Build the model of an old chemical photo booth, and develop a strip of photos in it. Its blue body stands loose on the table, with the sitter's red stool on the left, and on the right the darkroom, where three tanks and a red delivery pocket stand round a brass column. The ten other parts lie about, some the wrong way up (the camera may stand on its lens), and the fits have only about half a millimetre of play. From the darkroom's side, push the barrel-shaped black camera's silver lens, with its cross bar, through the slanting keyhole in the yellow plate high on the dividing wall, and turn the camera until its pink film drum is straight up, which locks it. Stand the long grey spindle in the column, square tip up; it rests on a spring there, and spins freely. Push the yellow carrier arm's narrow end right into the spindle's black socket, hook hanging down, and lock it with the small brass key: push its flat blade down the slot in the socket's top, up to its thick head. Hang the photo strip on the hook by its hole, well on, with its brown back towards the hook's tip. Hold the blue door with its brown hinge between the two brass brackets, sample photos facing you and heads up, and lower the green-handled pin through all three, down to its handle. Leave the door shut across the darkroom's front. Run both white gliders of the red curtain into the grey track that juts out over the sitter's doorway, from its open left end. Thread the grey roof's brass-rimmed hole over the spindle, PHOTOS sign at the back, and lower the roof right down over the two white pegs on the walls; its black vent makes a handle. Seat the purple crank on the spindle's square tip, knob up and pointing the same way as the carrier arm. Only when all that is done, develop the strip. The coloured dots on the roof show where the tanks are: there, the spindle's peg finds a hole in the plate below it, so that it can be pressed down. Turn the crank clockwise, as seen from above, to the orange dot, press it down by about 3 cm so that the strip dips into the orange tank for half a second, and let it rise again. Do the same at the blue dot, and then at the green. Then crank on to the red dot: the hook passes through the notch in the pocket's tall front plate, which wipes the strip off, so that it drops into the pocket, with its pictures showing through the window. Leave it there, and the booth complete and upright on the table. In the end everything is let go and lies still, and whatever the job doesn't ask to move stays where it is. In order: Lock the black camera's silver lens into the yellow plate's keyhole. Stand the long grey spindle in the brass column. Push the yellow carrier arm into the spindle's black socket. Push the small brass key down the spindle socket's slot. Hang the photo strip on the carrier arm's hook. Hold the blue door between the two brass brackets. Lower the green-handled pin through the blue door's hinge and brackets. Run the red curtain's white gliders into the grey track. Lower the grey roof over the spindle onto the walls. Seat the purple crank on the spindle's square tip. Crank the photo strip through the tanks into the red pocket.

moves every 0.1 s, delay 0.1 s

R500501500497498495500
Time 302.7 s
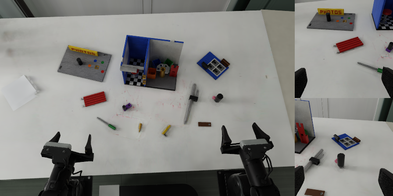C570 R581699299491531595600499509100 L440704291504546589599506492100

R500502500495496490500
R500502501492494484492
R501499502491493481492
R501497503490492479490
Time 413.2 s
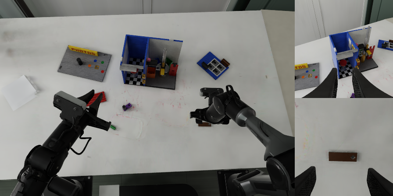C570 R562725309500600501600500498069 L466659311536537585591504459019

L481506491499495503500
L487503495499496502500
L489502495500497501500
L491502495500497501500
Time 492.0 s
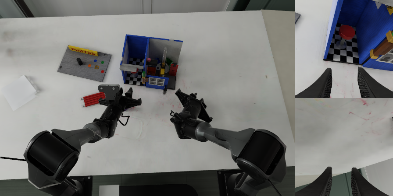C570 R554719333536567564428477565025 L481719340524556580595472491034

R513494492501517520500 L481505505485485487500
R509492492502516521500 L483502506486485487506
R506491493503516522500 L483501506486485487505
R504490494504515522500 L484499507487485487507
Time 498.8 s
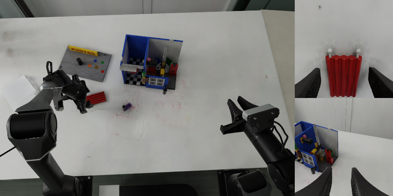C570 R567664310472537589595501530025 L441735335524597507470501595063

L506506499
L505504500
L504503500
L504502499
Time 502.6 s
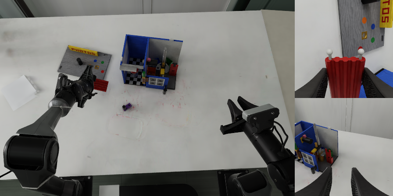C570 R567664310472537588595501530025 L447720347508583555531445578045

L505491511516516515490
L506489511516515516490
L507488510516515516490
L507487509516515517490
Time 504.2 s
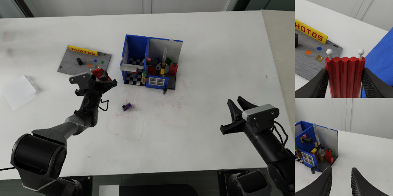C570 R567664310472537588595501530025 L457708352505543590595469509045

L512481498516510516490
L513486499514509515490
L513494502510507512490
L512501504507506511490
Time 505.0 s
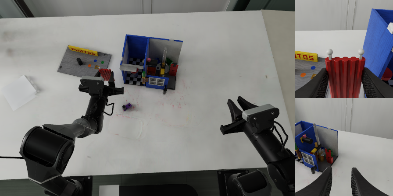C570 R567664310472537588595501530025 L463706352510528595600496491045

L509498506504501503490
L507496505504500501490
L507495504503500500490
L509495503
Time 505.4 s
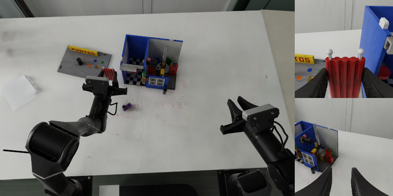C570 R567664310472537588595501530025 L466707353510527596599500489045

L509495503503501500490
L509495502
L507495503
L505494503
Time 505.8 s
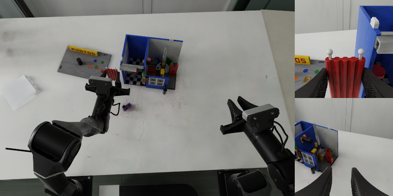C570 R567664310472537588595501530025 L469707353512527596599501488045

L502495504
L501495504
L501495504
L501494504
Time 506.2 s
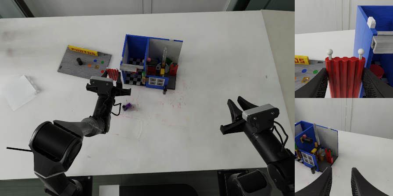C570 R567664310472537588595501530025 L469707353512527596599501488045

L501495503
L500497502
hold
hold
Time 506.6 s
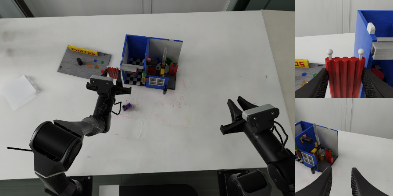C570 R567664310472537588595501530025 L470706354511525596599501488045

hold
L501500500
L503500499
L505499499
L506499499
L504500499
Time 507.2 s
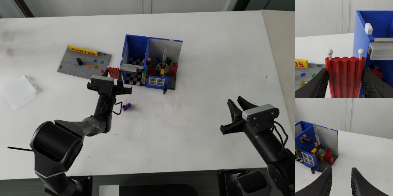C570 R567664310472537588595501530025 L471706353511524596599501488045

L502501499
hold
hold
hold
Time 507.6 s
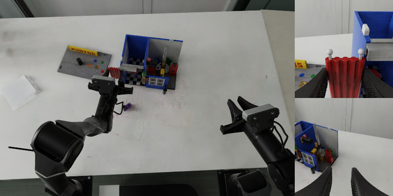C570 R567664310472537588595501530025 L471706353511524596599501488045

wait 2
L501501500
L502501500
L504501499
L505500499
L507500499
L505500500
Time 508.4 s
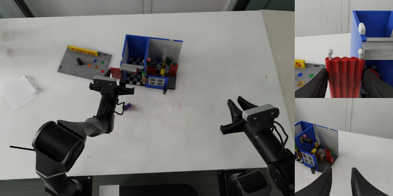C570 R567664310472537588595501530025 L473706353511525596599501488045

L503500499
hold
hold
hold
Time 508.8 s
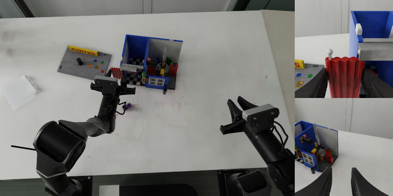C570 R567664310472537588595501530025 L473706353511524596599501488045

L503500499
L505500499
L508500498
L510501498
L511501498
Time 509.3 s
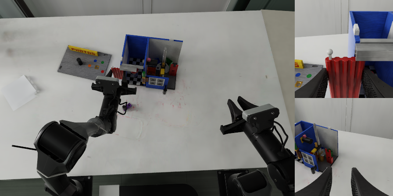C570 R567664310472537588595501530025 L475706353511524596599501489045

L511501498
L507501499
L507500499
L508500499
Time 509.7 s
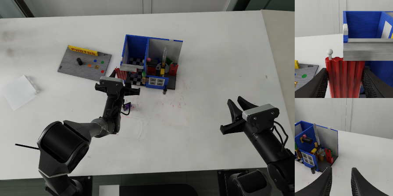C570 R567664310472537588595501530025 L478706353511524596599501488045

L507500499
L505501499
L502501500
L502500500
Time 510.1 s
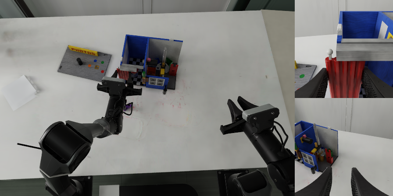C570 R567664310472537588595501530025 L479706352511524596599501488045

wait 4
L501501500
L503501499
L504501499
L504501499
L504501499
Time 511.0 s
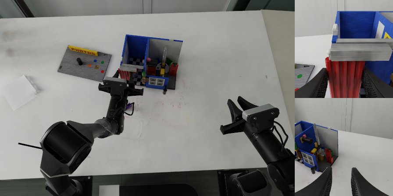C570 R567664310472537588595501530025 L481706352512524596599501488045

L504500499
L503500499
hold
hold
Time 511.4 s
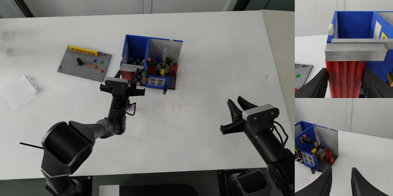C570 R567664310472537588595501530025 L482706352511524596599501488045

hold
hold
L500501500500500500514
L500501500500500500505
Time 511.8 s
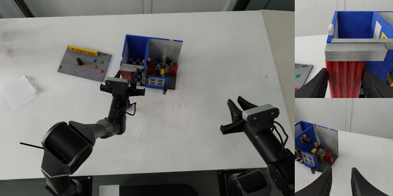C570 R567664310472537588595501530025 L482706352511524596599501488045

hold
hold
hold
hold
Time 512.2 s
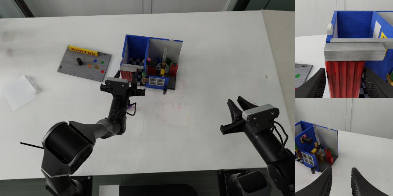C570 R567664310472537588595501530025 L482706352511525596599501488050

hold
L499499501
L500499502
L500499503
L500500504
L499501502
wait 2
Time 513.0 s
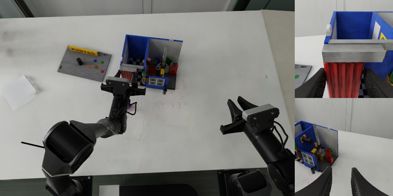C570 R567664310472537588595501530025 L483706353511524596599501488050

hold
L501500500
L502500500
L503500499
L504501499
L504501499
L505501499
L506501499
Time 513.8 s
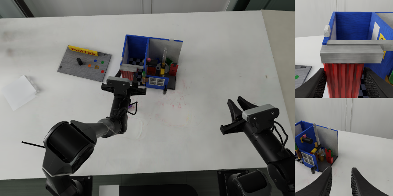C570 R567664310472537588595501530025 L483705353511524596599501488050

L506501498
L505501498
L503501499
L502500499
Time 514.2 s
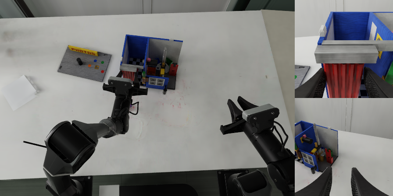C570 R567664310472537588595501530025 L485706353511524596599501488050

L502500499
hold
hold
hold
hold
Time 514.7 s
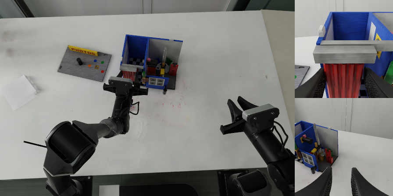C570 R567664310472537588595501530025 L485705353511524596599501488050

hold
hold
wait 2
L500500500500500500504
hold
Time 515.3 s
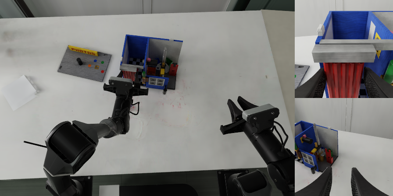C570 R567664310472537588595501530025 L485706352511525596599501488051

hold
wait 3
L498498497
L497497494
L496497490500499500500
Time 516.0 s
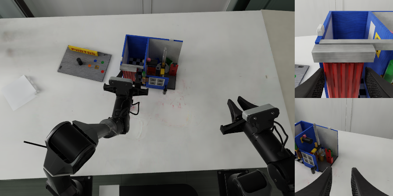C570 R567664310472537588595501530025 L485705352511524596599501488053

L495498486
L495497483
L495495482
L493498485501503501500
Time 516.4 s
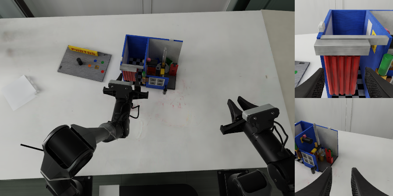C570 R567664310472537588595501530025 L485705348511526596599501488053

L492501489500507502500
L482509493497509503496
L473515496495510503500
L467522498492508503494
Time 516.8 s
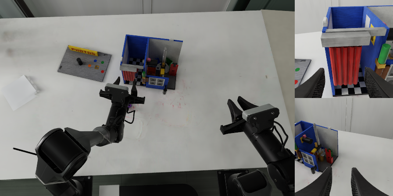C570 R567664310472537588595501530025 L482706345516528595598503482051

L465526499490507502500
L475520499492505501500
L475521499491505500495
L472524499490504500495
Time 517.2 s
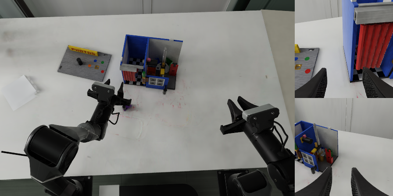C570 R567664310472537588595501530025 L471713345522536591597503476045

L477521498491503500500
L477520506492503500495
L475518516493503499500
L478514517495502499500
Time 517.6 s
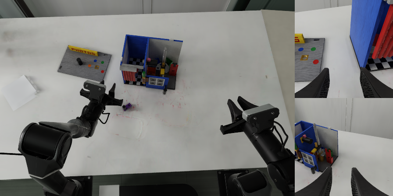C570 R567664310472537588595501530025 L463718347524543587596501473039

L478510521496502499500
L475509524
L471508528
L467509526
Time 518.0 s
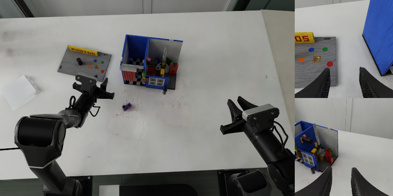C570 R567664310472537588595501530025 L455721354526546585596499472038

L465510524498500501500
L464511522
L464511518497500501500
L465510514497499501500
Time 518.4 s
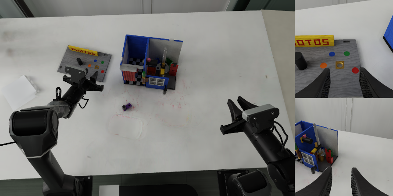C570 R567664310472537588595501530025 L443723363525546585596500472038

L469509510497499501500
L474508508
L482507505
L485506503498499500500
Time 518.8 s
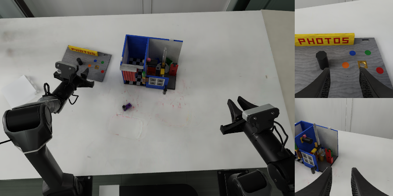C570 R567664310472537588595501530025 L434725367524548584596501473038

L486505502
L486504502499498500500
L487504502
L488504501
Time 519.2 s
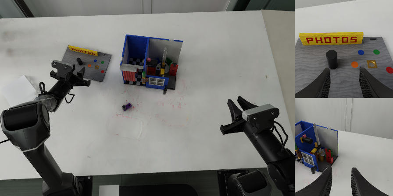C570 R567664310472537588595501530025 L430725368523548585596501474038

L488504501499498500500
L488504501
L490504501
L492504500
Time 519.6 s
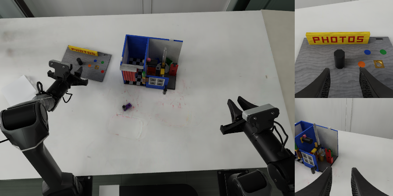C570 R567664310472537588595501530025 L427726369521548585597501475038

L495503499
L497503499
L497503499
L497503498
